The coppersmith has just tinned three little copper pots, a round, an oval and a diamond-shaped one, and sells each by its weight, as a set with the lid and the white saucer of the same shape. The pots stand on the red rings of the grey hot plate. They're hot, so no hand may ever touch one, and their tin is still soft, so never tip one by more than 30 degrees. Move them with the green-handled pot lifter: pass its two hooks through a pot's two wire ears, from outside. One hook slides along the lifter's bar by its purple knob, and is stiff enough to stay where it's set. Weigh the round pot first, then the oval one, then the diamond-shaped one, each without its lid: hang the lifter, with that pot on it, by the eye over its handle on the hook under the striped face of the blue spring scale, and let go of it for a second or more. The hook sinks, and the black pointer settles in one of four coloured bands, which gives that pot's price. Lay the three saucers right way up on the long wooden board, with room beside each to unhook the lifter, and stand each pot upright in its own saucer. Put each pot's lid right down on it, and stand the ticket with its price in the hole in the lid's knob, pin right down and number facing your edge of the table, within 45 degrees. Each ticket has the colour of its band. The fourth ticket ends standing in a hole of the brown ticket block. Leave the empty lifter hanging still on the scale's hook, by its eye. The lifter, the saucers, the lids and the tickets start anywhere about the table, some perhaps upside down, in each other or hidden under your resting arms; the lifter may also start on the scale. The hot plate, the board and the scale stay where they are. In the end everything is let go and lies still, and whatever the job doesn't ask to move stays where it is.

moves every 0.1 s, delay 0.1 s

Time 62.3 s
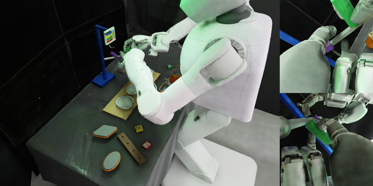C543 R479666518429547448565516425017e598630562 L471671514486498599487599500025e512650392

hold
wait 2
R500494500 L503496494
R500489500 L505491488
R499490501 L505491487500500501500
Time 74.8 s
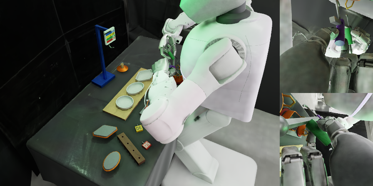C543 R544673515538534414581442513017e621614567 L538671487548558566443464573014e513634362

R500503500 L499505495
R500505499501501500490 L499506494
R500504499 L499505495
R500505500 L499506498
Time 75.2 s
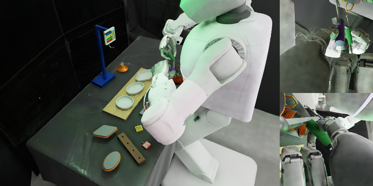C543 R544675515537534414581442512017e621614567 L538673484548558566443464574014e514633361

R500506501 L500507499
R500505500 L500506499
R499505500 L500506500
R499504500 L500504500
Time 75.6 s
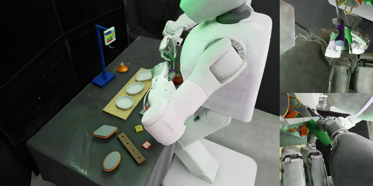C543 R544677515537535414581442511017e621615567 L538675484548558566443464574014e514634361

R500503500 L500503500
R500503500 L500504500
R499504500 L500504500
R499504500 L500504500
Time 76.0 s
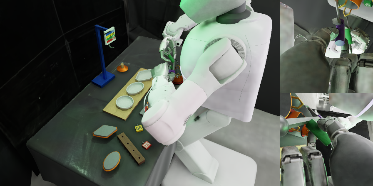C543 R544678515537535414581442511017e620615567 L538677484548558566443464574014e514634361

R500503500 L500504499
R500503500 L500504499
R500503500 L500503500
R500503500 L500503500
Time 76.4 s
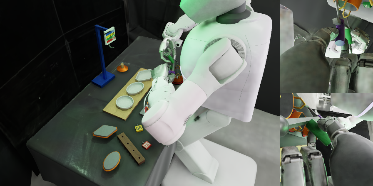C543 R544680515537535414581442511017e619616567 L538678484548558566443464574014e515635361

R499503500 L500504500
R499504500 L500504500
R500504499 L500504500
R500503499 L501504500
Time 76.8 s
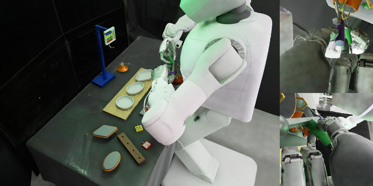C543 R544681515537535414581442511017e619616567 L538680484548558566443464574014e515635362

L500502500
hold
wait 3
R499500499500499501490 L501501501
R499501497500498501490 L503502502501498501490
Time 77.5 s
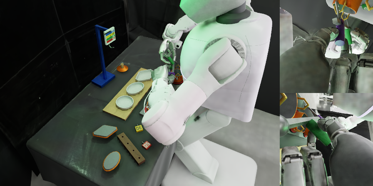C543 R544682515537535414581442511017e618617567 L538680484548558566443464574014e515636362

R499500495 L502501503
R499500495 L501500505
R499500495 L501500505
R499500495 L501500505
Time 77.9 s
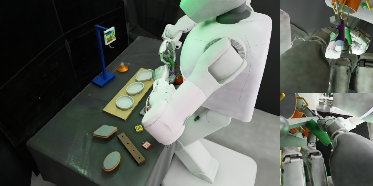C543 R543682513538535414581443513017e618617567 L539681485547558567442463572014e515637363

R500500497 L500500503
R500500498 L500500502
R499501497 L500501503
R499501496 L500501504
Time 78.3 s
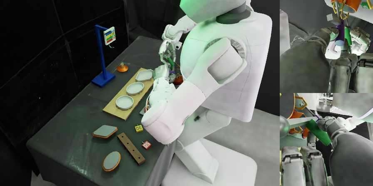C543 R543682512538535414581443512017e617617567 L539681487547558567442463572014e514638364

R499500496 L501500504
R500500497 L501500503
R500500497 L500500503
R499500498 L500500503
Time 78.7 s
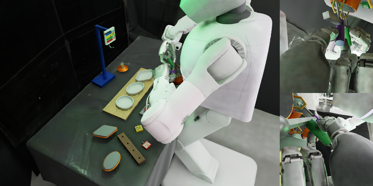C543 R543682510538535414581443513017e617617567 L539681488547558567442463572014e514639365

R499500497 L500500503
R499500496 L500500503
R499500497 L500500503
R499501497 L500500503
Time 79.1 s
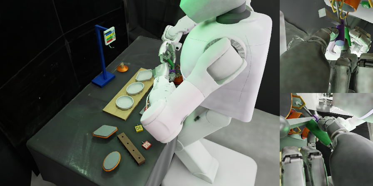C543 R543682509538535414581443513017e617618567 L539681490547558567442463572014e514639366

R500501496 L501500503
R500500498 L501500502
hold
hold
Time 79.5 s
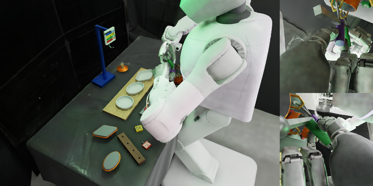C543 R543682508538535414581443513017e617618567 L539681490547558567442463572014e514640367

hold
hold
L500500500500500500524
L500500500500500500524
L500500500500500500515
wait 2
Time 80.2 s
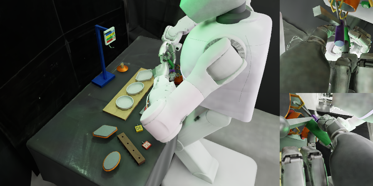C543 R543682508538535414581443513017e617618567 L539681490547558567442463572032e514639367

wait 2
L498497498
R500499500 L496494495
R500498500501501500490 L495492493
R500498500 L494491492
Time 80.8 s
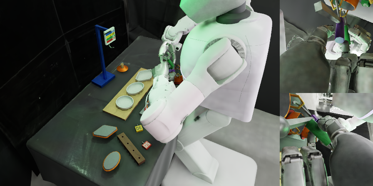C543 R543681508538535415581442512017e617618567 L538679489547558567442463572032e514638366

L496494495
R500496500 L497493496
R500493500 L497490496
R500490500 L495488495
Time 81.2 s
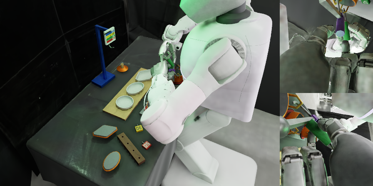C543 R543680508538536414581442512017e618617567 L536676487547558567442463572032e514635363

R500489500 L494486495
R499484500 L486483494
R499479500 L479480493
R492475499 L474476491
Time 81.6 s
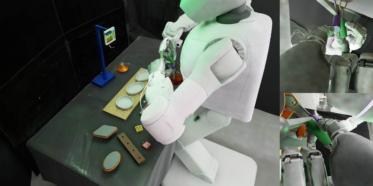C543 R543674508538536415581442511017e619615567 L532669485547558567442463572032e514630359

R486472497 L471473490
R482471495 L469471490
R481471496 L469471490
R480470496 L469471490
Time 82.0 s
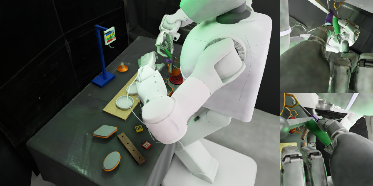C543 R536663507537536414581442511017e617613568 L519657481547558567442463573032e514623355

R480470495 L469471490
R483474496 L473475491
R486479497 L477479493
R493489498 L488489496
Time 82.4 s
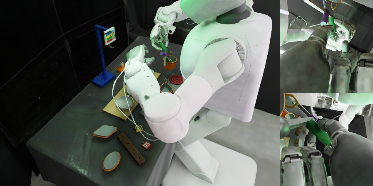C543 R529651505537536414581442511017e612611568 L506646477547558567442463572032e515618352

R498497499 L497497499
hold
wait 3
L498502500499500499500e499500501
L490509498495499498500e497498503
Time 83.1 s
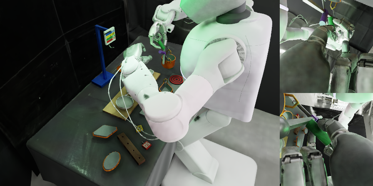C543 R527649505537536414581442511017e611611568 L504644477547558567442463573032e515617352

L479518496489498497500e494494505
L469525493484496496500e491491508
L462528488480494496500e489488509
L455528482478493496500e489484510
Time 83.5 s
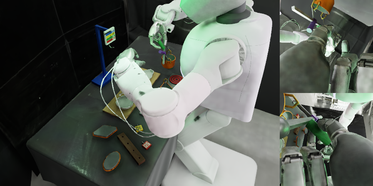C543 R527649505537536414581442511017e611611568 L494653474547568556437481575032e512614355

L450525474476492496500e489481511
L447519466475490496500e490478511
L446511460475489497500e492475510
L446502454476488498500e494473509
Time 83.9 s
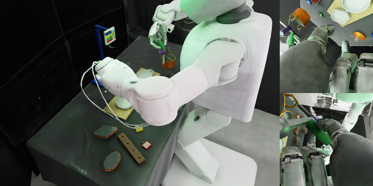C543 R527649505537536414581442511017e611611568 L472664461546582534427513567032e508605359

L451494452479487498500e497474507
L457486454482488499500e499476505
L466485458485490500500e500479504
L476486468489492500500e501484502
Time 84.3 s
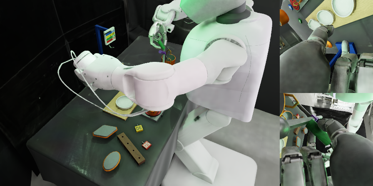C543 R527649505537536414581442511017e611611568 L452661441543589515417533546032e506595362

L486490481494495500500e501491501
L495496493e501497500
hold
hold
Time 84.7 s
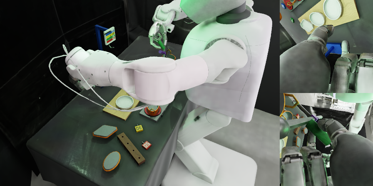C543 R527649505537536414581442511017e611611568 L447657434542590511415536538032e507591363

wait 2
R498501499501501500490e499500500
R491505498503503502490e496501500
R481511497505505504490e491503499
R473516496506507505490e486505498
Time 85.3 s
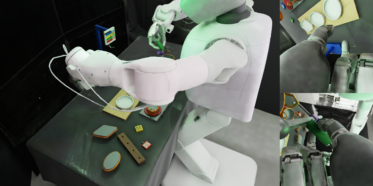C543 R524651505534539414582444507017e610611568 L447657434542590511415536538032e507591363

R466518494508509507490e483506497
R461518493509511509490e481507496
R456517493508513510490e479508495
R454516493508513511490e477509494
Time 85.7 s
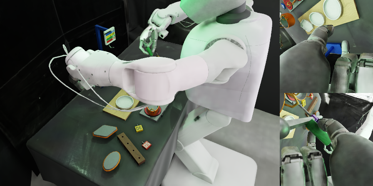C543 R508658503515552416588454487017e602614567 L447657434542590511415536538032e507591363

R454513492508513512490e476510492
R454508491507514512490e477510491
R456504491505514512490e477511490
R460500490504514513490e479510490
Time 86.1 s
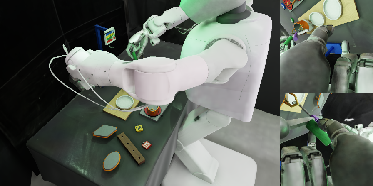C543 R488663500488562422589472464017e592618564 L447657434542590511415536538032e507591363

R465497491503513513490e481510490
R469494491501511511490e482509490
R475493491500510510490e485508490
R481493492500508509490e488506492
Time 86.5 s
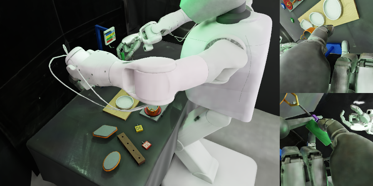C543 R473661497463560429584489447017e584622560 L447657434542590511415536538032e507591363

R486494495500506506490e491505494
R492496497500503504490e495503496
R497498499e498501499
hold
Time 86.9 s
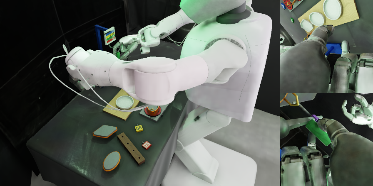C543 R469659495453557432581496441017e581623557 L447657434542590511415536538032e507591363

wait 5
R497500502500499500490
R494500505500497500490
R492499506500495500490
R490499506500494500490
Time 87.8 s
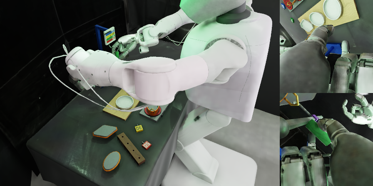C543 R467659497455557431582496443017e580623557 L447657434542590511415536538032e507591363

R490499506500494500490
R491499505500494500490
R491502505500494500490
R492504505499494500490
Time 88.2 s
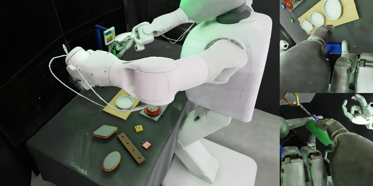C543 R462659499461557427587497451017e577623556 L447657434542590511415536538032e507591363

R496502503499496500490
R497503502500497499490
R495505503500496499490
R496504502500497500490
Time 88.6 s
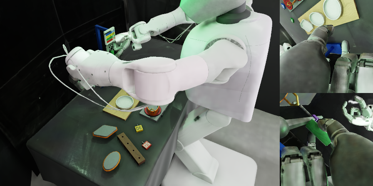C543 R460661501466557425590497457017e575623554 L447657434542590511415536538032e507591363

R499505500
R500507499
R500507500
R500504500
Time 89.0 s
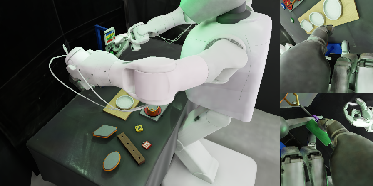C543 R459663502467557424591497458017e574624553 L447657434542590511415536538032e507591363

R500505500
R500505500
R500505500
R500504500
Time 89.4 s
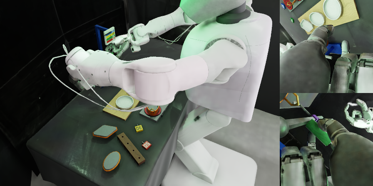C543 R459664502467557424591497458017e574625552 L447657434542590511415536538032e507591363

R500503500500499500540
R500501500500499500540
R501501500500500499532
R501501500500500499509
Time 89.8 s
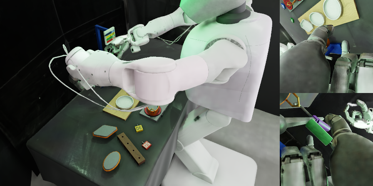C543 R459665502468556424591497459050e573625552 L447657434542590511415536538032e507591363

hold
hold
hold
hold
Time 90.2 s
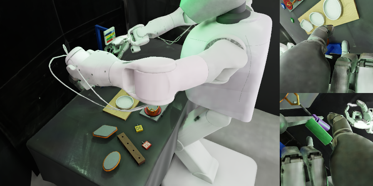C543 R459665502468557424591497459054e573625552 L447657434542590511415536538032e507591363

R501498502
R502495505
R502493506
R502493506
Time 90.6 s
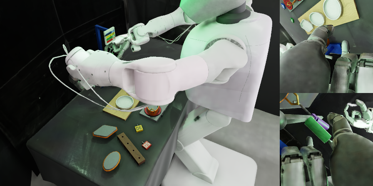C543 R460664503468557424591496459054e574624553 L447657434542590511415536538032e507591363

R501496503
hold
hold
hold
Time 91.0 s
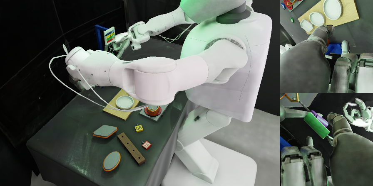C543 R460663504468557424591496459054e575624554 L447657434542590511415536538032e507591363

hold
hold
hold
hold
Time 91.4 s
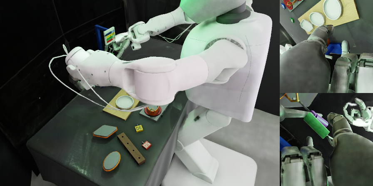C543 R460663504468557424591496459054e575624554 L447657434542590511415536538032e507591363

hold
hold
hold
hold
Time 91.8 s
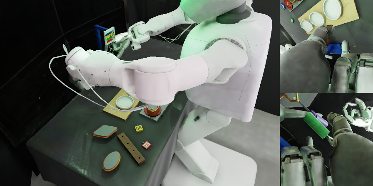C543 R460663504468557424591496459054e575624554 L447657434542590511415536538032e507591363

hold
hold
hold
R500502499499500501500
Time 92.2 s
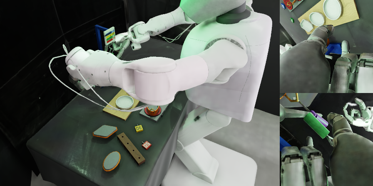C543 R460663504468557424591496459054e575624554 L447657434542590511415536538032e507591363

R499504497499499502500
R498506496499498503491
R498506496499498504491
R499506496499499503493
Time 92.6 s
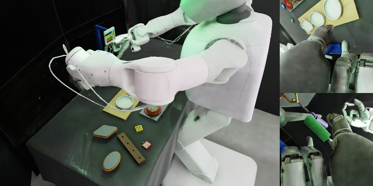C543 R459664503468554422592499461051e574625553 L447657434542590511415536538032e507591363

R499506496499499502500
R499503498500499502460
R500501500500500501460
R500500501500500500487
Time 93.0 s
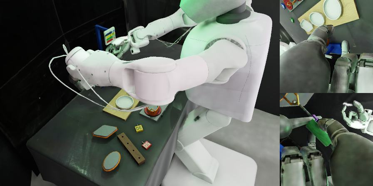C543 R459666501467553422593501462016e573627551 L447657434542590511415536538032e507591363

R500500500500500500487
R500500500500500500487
R500495501501500499490
R501489501502500499490
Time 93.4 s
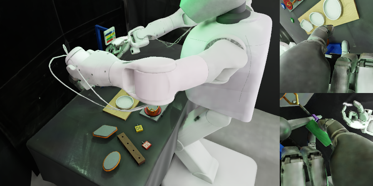C543 R459666501467553422593501462016e573627551 L447657434542590511415536538032e507591363

R501488501
R501490501501500499490
R503491498501503499490
R507493496501505500490
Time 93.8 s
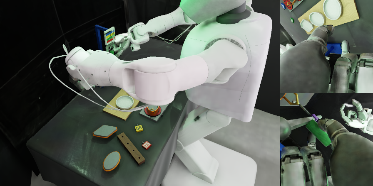C543 R460661501468555423592500461016e575624553 L447657434542590511415536538032e507591363

R509495495501506500490
R509496495500507500490
R509497494500505500490
R510499494500504500490
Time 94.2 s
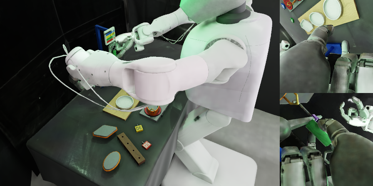C543 R464659499461556427588500453016e578624556 L447657434542590511415536538032e507591363

R506499496
R505500497500502500490
R507499495500502500490
R506499496500502500490
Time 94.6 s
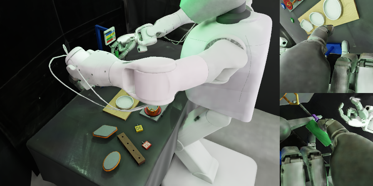C543 R467659496459556428587500450016e580624557 L447657434542590511415536538032e507591363

R505499497501502500490
R505500496501502501490
R505499496500502501490
R504499497
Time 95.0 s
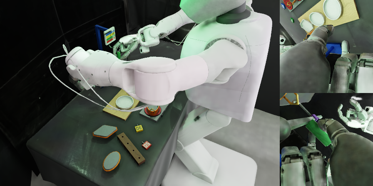C543 R469659494457556430585500447016e582624558 L447657434542590511415536538032e507591363

R503499498500502500490
R504499498
R504499497
R503499498500502501490
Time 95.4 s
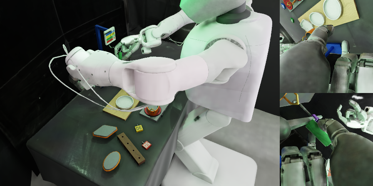C543 R471659493455556430584500446016e582624558 L447657434542590511415536538032e507591363

R503499498
R502499498
R505495496
R509491494
